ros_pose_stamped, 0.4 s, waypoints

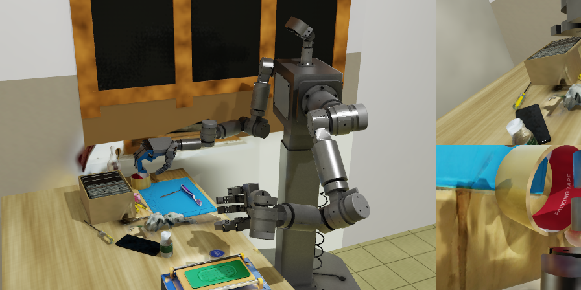R 606 -158 75, 26 10 -96, -95 21 -23, 35, tips -60 -68 135, -66 -110 132, -43 -128 131, -6 -90 64. L 377 433 175, 95 2 -32, 2 -100 0, 128, tips -62 47 147, -94 190 126, -73 217 120, -11 105 32. Camera 530 1773 889, -10 -93 -34, -99 11 0
right_pose: {position: {x: 0.6062, y: -0.1583, z: 0.0745}, orientation: {x: -0.627, y: 0.767, z: -0.044, w: 0.130}}
right_gripper: {position: 0.0347}
right_thumb: {thumb_x: -0.0596, thumb_y: -0.0683, thumb_z: 0.1353}
right_index: {index_x: -0.0665, index_y: -0.1098, index_z: 0.1324}
right_middle: {middle_x: -0.0427, middle_y: -0.1276, middle_z: 0.1313}
right_ring: {ring_x: -0.0057, ring_y: -0.0902, ring_z: 0.0639}
left_pose: {position: {x: 0.3769, y: 0.4331, z: 0.1751}, orientation: {x: -0.812, y: -0.007, z: -0.584, w: 0.006}}
left_gripper: {position: 0.1282}
left_thumb: {thumb_x: -0.0617, thumb_y: 0.0470, thumb_z: 0.1466}
left_index: {index_x: -0.0938, index_y: 0.1903, index_z: 0.1265}
left_middle: {middle_x: -0.0726, middle_y: 0.2170, middle_z: 0.1200}
left_ring: {ring_x: -0.0111, ring_y: 0.1048, ring_z: 0.0323}

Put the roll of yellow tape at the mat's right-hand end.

right_pose: {position: {x: 0.6067, y: -0.1620, z: 0.0470}, orientation: {x: -0.627, y: 0.767, z: -0.046, w: 0.130}}
right_gripper: {position: 0.0376}
right_thumb: {thumb_x: -0.0596, thumb_y: -0.0684, thumb_z: 0.1352}
right_index: {index_x: -0.0664, index_y: -0.1097, index_z: 0.1323}
right_middle: {middle_x: -0.0426, middle_y: -0.1274, middle_z: 0.1312}
left_pose: {position: {x: 0.3769, y: 0.4330, z: 0.1751}, orientation: {x: -0.811, y: -0.007, z: -0.584, w: 0.006}}
left_gripper: {position: 0.1284}
